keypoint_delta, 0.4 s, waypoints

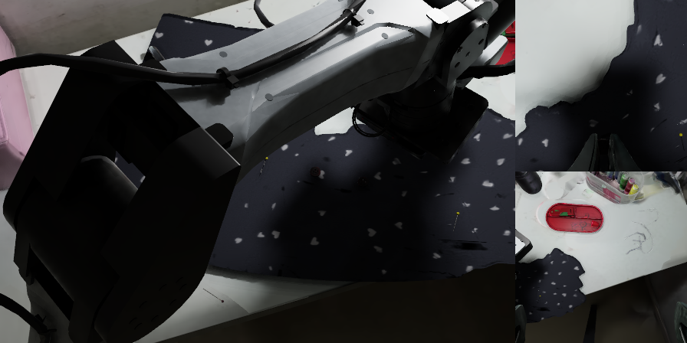R 282 397 272, 0 88 47, 100 0 0, 98. L 90 646 297, 8 99 9, 79 -1 -62, 9. Camera 708, -9 92 38, 100 9 0

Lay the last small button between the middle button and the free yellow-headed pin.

R500500500495500500504500500 L499497451497498530497497514
